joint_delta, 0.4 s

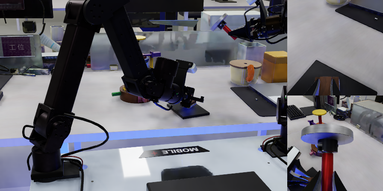R joints -26 58 48 -35 -72 -47, 276 -249 242, 59 76 -25, 79 -61 2, 14. L joints -61 113 48 45 -12 -1, 272 -117 44, 59 -71 -39, -76 -64 0, 13. Camera -726 238 437, 92 -19 -35, -20 -98 1

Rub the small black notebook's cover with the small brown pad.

R500500500500500500486 L503507495505507501487
